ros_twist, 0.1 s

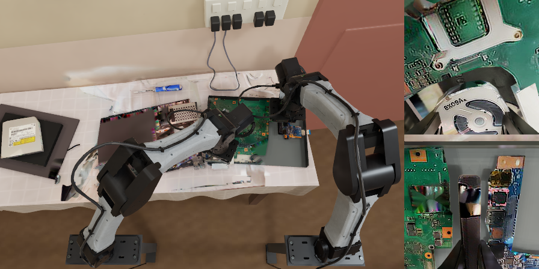R 394 -218 35, 10 2 -99, -4 -100 -2, 13. L 285 -19 21, 6 -2 -100, -41 -91 -1, 47. Camera 12 7 889, 36 3 -93, 0 -100 -3

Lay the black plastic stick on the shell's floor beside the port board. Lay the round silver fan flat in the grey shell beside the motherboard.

right_twist: {linear: {x: 0.003, y: -0.007, z: 0.000}, angular: {x: 0.00, y: 0.00, z: 0.00}}
right_gripper: {position: 0.000}
left_twist: {linear: {x: 0.000, y: 0.000, z: 0.000}, angular: {x: 0.00, y: 0.00, z: 0.00}}
left_gripper: {position: 0.002}
